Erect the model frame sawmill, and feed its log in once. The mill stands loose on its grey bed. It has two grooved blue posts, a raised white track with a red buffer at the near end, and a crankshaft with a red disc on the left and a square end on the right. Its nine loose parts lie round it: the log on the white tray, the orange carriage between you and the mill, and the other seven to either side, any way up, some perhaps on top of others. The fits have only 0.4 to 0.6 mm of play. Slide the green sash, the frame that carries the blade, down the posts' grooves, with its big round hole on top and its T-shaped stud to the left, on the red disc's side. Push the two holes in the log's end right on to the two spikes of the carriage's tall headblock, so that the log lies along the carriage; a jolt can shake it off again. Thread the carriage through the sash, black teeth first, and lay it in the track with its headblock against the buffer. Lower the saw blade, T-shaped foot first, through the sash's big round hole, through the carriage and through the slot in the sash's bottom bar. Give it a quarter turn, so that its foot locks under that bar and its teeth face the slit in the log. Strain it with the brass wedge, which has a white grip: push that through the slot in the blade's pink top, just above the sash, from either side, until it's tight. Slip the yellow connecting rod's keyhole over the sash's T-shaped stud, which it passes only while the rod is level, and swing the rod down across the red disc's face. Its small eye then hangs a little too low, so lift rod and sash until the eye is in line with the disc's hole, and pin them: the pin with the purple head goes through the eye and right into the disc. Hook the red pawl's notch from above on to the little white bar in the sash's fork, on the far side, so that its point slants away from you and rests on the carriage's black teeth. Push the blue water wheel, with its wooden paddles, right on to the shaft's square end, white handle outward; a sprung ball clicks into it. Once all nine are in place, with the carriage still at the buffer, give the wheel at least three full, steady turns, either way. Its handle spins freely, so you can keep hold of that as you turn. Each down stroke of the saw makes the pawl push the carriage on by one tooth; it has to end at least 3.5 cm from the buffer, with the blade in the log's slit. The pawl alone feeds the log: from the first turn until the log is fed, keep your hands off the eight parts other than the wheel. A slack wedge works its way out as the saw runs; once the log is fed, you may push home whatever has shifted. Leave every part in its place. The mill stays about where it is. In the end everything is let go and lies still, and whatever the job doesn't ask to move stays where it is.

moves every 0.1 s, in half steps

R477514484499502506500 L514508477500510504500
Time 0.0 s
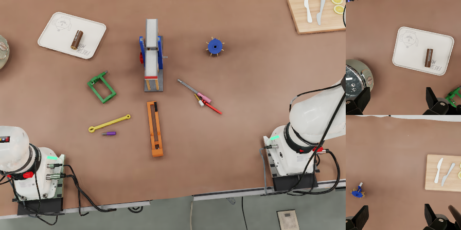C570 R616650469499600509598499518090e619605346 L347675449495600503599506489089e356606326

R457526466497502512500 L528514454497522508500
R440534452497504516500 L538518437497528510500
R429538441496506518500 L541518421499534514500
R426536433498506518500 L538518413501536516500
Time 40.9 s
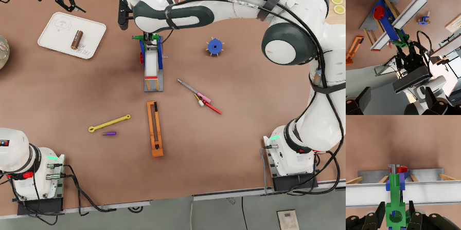C570 R474722415500600501500499600043e574625353 L428680424583543464554453570079e359612338

R496424496500504498500 L455566530520528524469
R497416492502510496500 L446580539522532526487
R491430487502510496500 L450574538518530522500
R489450467507518495500 L446576539516530522500
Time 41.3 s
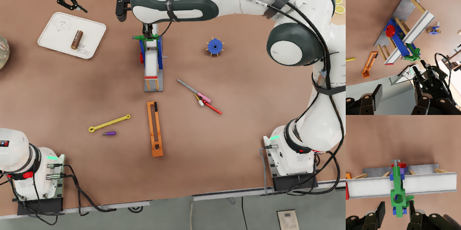C570 R476711414502600501504499600043e575623351 L422690429574555460566454559056e360617344

R489468449509526491500 L442576537516530524500
R491480443511528489500 L443570533516530522500
R496490433515530487528 L441570535516530522500
R503496426519530488528 L439572535518530524500
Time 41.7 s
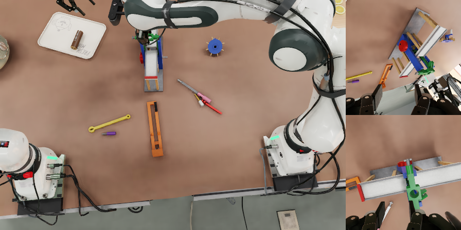C570 R474707406507600504516495599043e574621347 L416700433565563457575456548056e361622350

R509500426519528490527 L439570535516530524500
R513508419521528490514 L437570537516530524500
R518512415521530492500 L436572538516530524500
R519514419523528492500 L436572538516530522500
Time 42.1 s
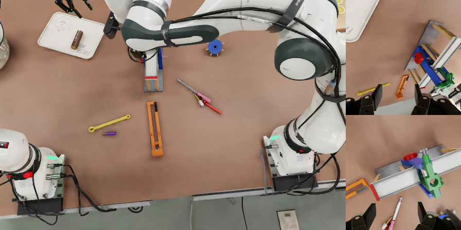C570 R474708391514598511533485593070e574618340 L408711438551574455586461534056e362629356

R517518417523528494500 L436572540516528522500
R516522415524528496500 L436574542518528522500
R513524417524526498500 L436574544518528524500
R514528415526526500500 L438574545520528524500
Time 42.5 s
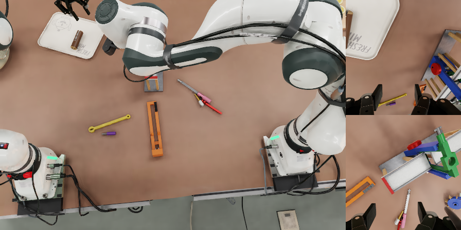C570 R476711378519596518546475585070e575615334 L401722443539581456592467521056e364635360

R511530417528524504500 L438572547520528524500
R509532417528524506500 L438572547520528524500
R507534416527524508500 L436570544518528524500
R505536416527522510500 L434570544518528524500
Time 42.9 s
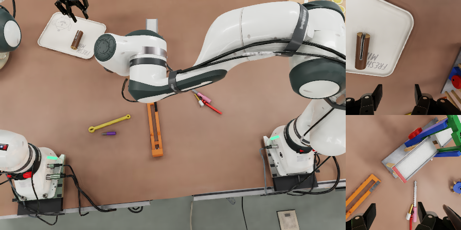C570 R478715366522594526556466576070e575614329 L395732448527587459596474509056e366639362

R503538418527522512500 L434568544518528524500
R503540418527520514500 L434568544518528524500
R503542418527520514500 L436566542518528524500
R501542418527518516500 L438562543518528524500
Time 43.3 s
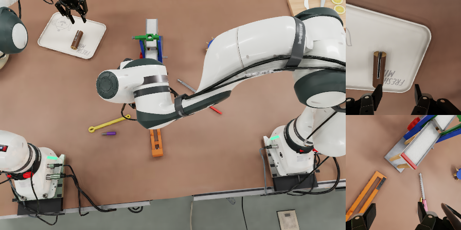C570 R479721351522590537567459561070e575613323 L387744454512593466599485494056e368643364

R501542416526518518500 L440556539518528524500
R499544416524516520500 L443552533516530524500
R498548415524516520500 L445546527516530524500
R496552415524516522500 L456530516510522519500
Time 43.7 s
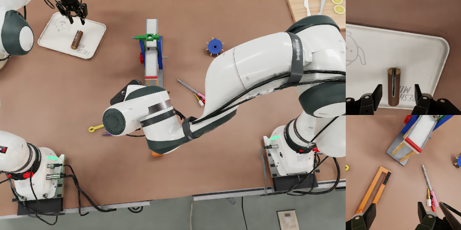C570 R481726339520586546577457548070e574613318 L382752459500596473598495482056e371646365

R494556415522516524500 L467516505507514513500
R492560415522514526500 L474504500503510508500
R490564415520514526500 L474498498501508506500
R490566415520512528500 L474496496501508506500
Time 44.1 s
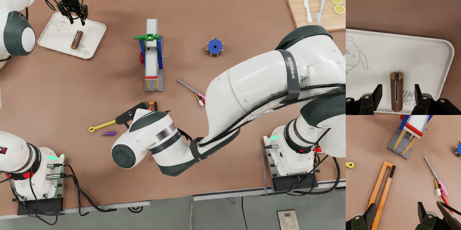C570 R482733327515582555585462535070e572615313 L381753460497597475598498479056e372647365

R489566417518512528500 L474496496501506506500
R489566417517510530500 L480496494500504504500
R489568417517510532500 L489494493
R491566421515510529500 L495494493
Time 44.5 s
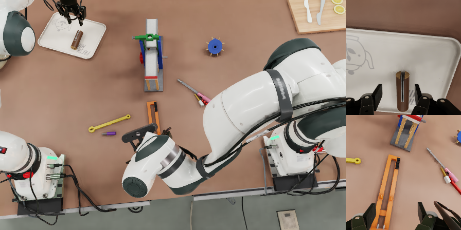C570 R482741315508578562592471525070e569618307 L378754460494597475597500477056e371646365

R491566425513508531500 L496494496
R490562431511508529500 L498496496
R489556441510506527500
R489548449508504525500
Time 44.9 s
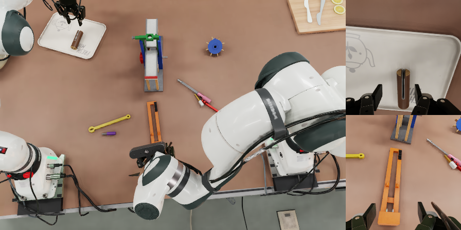C570 R483748306502574567597482517070e566621302 L378753460494597475597500477056e371645365

R486542459506502523500
R485538465504502522500
R485534471504500520500
R486532475503500516500 L504502502
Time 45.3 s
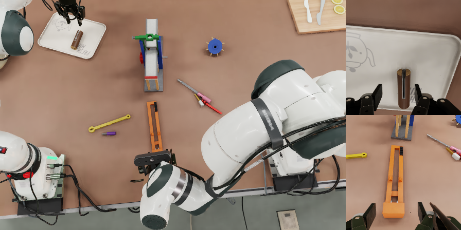C570 R483751301497572569599491514070e565623299 L378753459494597475597500477056e371645365

R488530475503500514500 L504502502
R488530475503498514500 L504502502
R488528475503498514500 L504502502
R488528477501498514500
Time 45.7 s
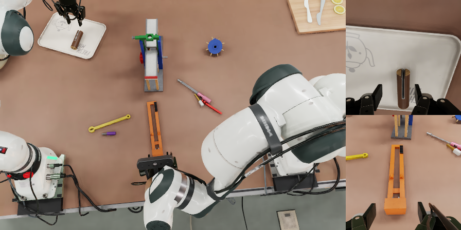C570 R483753299494570571599497512070e564624297 L378753459494597475597500477056e371645365

R488524481499498510500
R489522485499496506500
R489518489500496504500
R487518489500494504500
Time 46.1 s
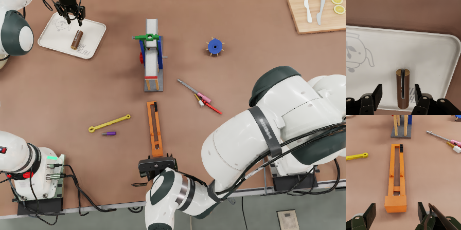C570 R483754299493570571599498511070e564625296 L378753459494597475597500477056e371645365

R489518489500494504500
R489518489500494504500
R493516491
R495512493
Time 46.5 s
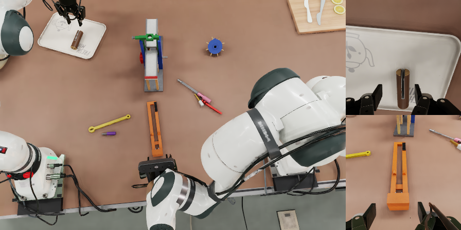C570 R482755298491570571599500513070e563625296 L378753459494597475597500477056e371645365

R496504498
hold
R496496500
R496496500
R498496500
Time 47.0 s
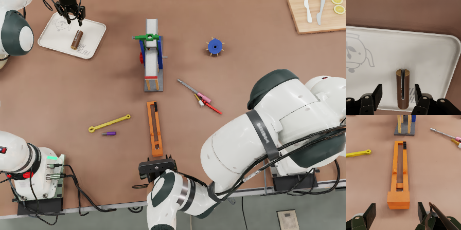C570 R482756297490570571599500514070e563626295 L378753460494597475597500477056e371645365

R498496500
hold
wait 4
R501514508 L501516490
R503530516498500498500 L504534480
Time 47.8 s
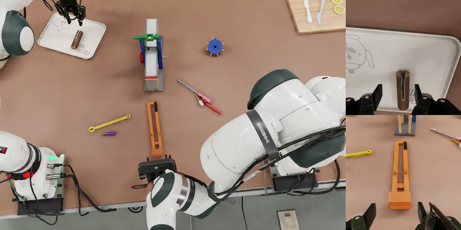C570 R481756297490570571599501514070e563626295 L378754460494597475597500477056e371646365

R503530516 L504534482
R502538522 L504544478
R504538524 L504542478
R502538526 L502540476
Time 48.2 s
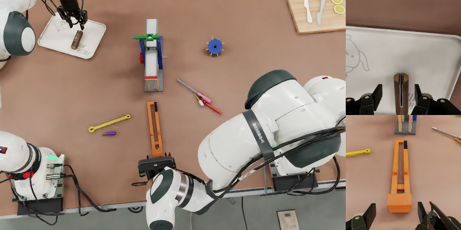C570 R481759300490570571599500514070e562627295 L379759458494596474597500477056e371647366

R504530520 L502528480
R504528518 L502522482
R507526515 L501518484
R507524515 L501520484
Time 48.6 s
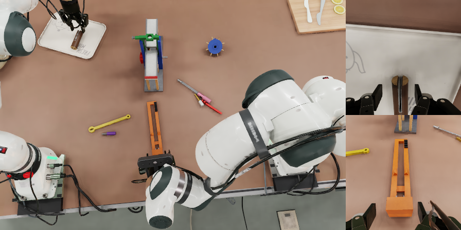C570 R480761302490570571599500514070e561628296 L379763457494596474597500477056e371647366

R507526515 L499522484
R507526515 L499522484
R507526517 L499522484
R507524515 L501518486
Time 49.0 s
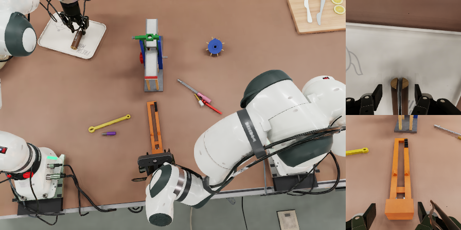C570 R480763304490570571599500514070e560629296 L378766456494596474597500477056e371648366

R507520511 L501512486
R507516507 L501508488
R510514505 L501504490
R508512503 L501502490
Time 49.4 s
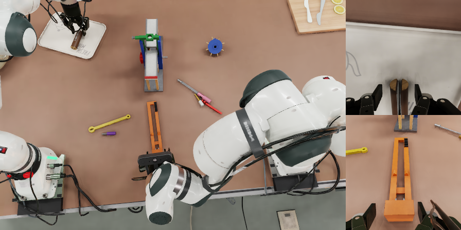C570 R480764305490570571599500514070e559629297 L378767456494596474597500477056e371648366

R508512503 L501502490
R508508503 L501502490
R506504501 L501500490
L501498490
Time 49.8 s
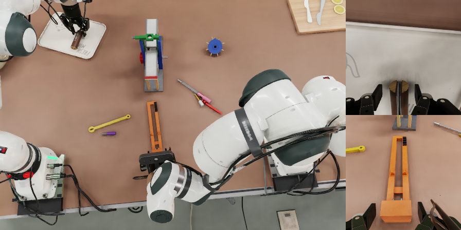C570 R481766306490571570599500514070e559630297 L378768456494597475597500477056e372648366

L501492490
R500498496 L501490492
L500490496
L500494498
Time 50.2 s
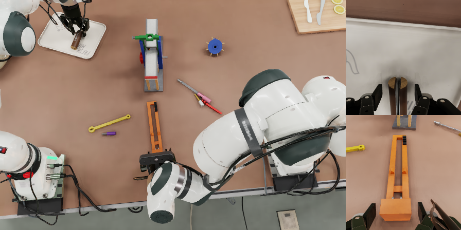C570 R481766305490571570599500514070e559630297 L379767455494597475597500477056e372647365

hold
R500496502
L498504502
L498504504
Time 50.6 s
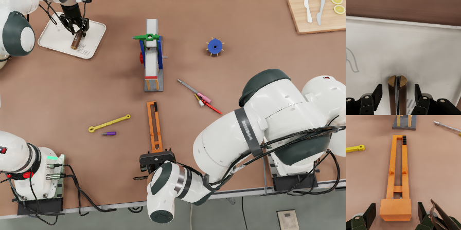C570 R481766305490571570599500514070e559630297 L379767454494597475597500477056e372646365

L500504504
L500504504
L500504504
L500504504
L500504504
L500504504
L500504504
L498502504
L498502504
L500500504
R502500500500500500460 L500500504500500500460
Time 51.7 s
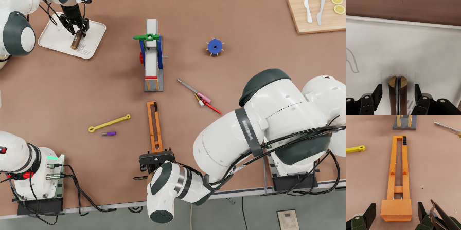C570 R481766305490571570599500514070e559629297 L378767454494597475597500477055e372646365

R502500500500500500460 L502498504500500500460
R502500500500500500460 L502498504500500500460
R502500500500500500460 L500500502500500500463
R502500500500500500460 L500500502498500500470
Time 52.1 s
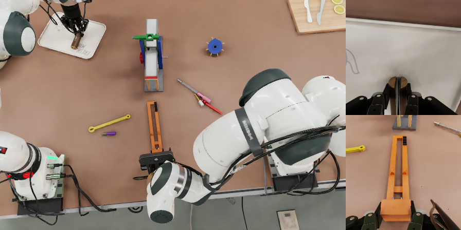C570 R481766305490571570599500514045e559629297 L379767455494597475597500477030e372646365

R500500500500500500460 L500500500498500500470
R500500500500500500460 L500500500498500500470
hold
hold
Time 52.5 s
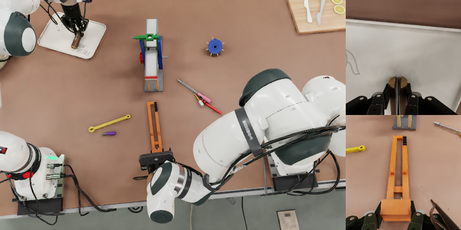C570 R481766305490571570599500514045e559629297 L379767455494597475597500477030e372647365

hold
hold
hold
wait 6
L500472498
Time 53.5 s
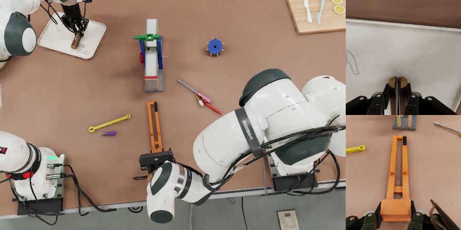C570 R481766305490571570599500514045e559629297 L379767455494596474597500477030e372647365

L500444498
L513416471502498500490
L525396444502494500490
L533400419502492500490
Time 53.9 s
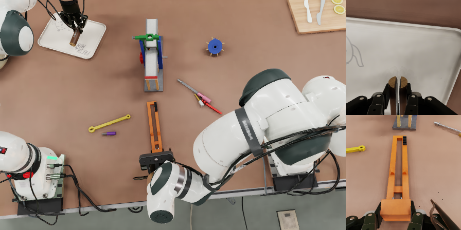C570 R481766305490571570599500514045e559629297 L380759454494597475598500479030e372642363

L539412397502492500490
L540430389500494500490
L538444387502494500490
L540452391504494498490
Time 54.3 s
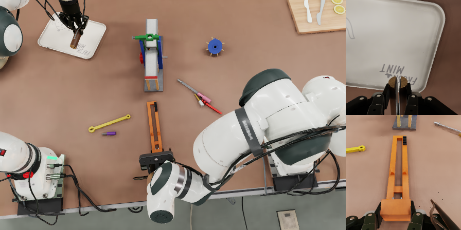C570 R481766305490571570599500514045e559629297 L385749443494596473598501481030e373631355

L539458397506494499490
L541460395506494499490
L545458396506494497490
L545460398506496497490
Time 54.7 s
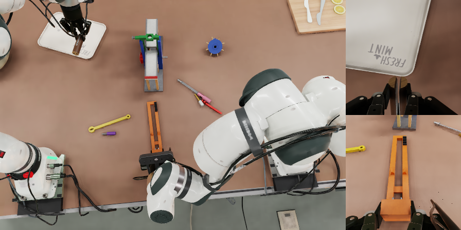C570 R481766305490571570599500514045e559629297 L391744431494596473599501484030e374621347

L547460396506496497490
L547462396506494497490
L547464398506494497490
L549466398506494497490
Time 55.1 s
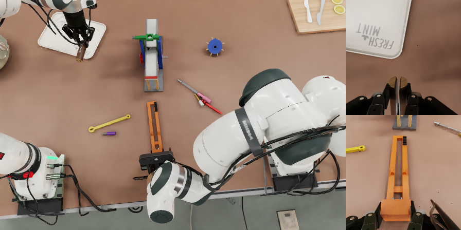C570 R481766305490571570599500514045e559629297 L398739419495596473599502486030e373614338

L551468398506494497490
L551470400506494497490
L553472398508494497490
L555474399509492495490
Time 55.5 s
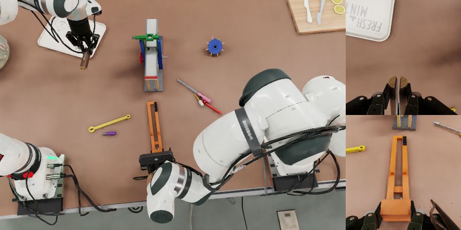C570 R481766305490571570599500514045e559629297 L406735406494596473599503489030e373608329

L555474400507492495490
L555476400507492495490
L555478400507494495490
L553480404509494495490
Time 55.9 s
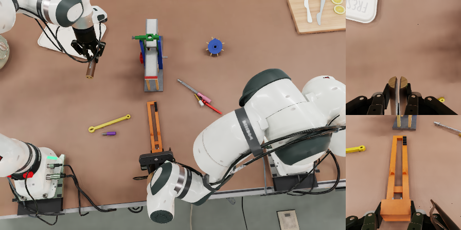C570 R481766305490571570599500514045e559629297 L413733395495596473600502492030e372605322

L555482402509494495490
L555484402506492497490
L555484404506492497490
L557488407506492497490
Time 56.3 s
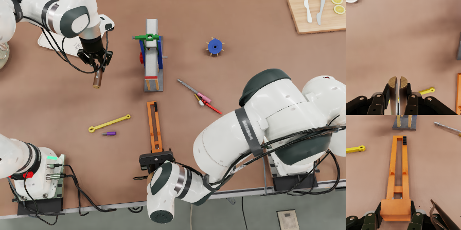C570 R481766305490571570599500514045e559629297 L423731382496596473600503494030e371602314

L558490409509494495490
L556492411509494495490
L558496411509492495490
L558498413507492495490
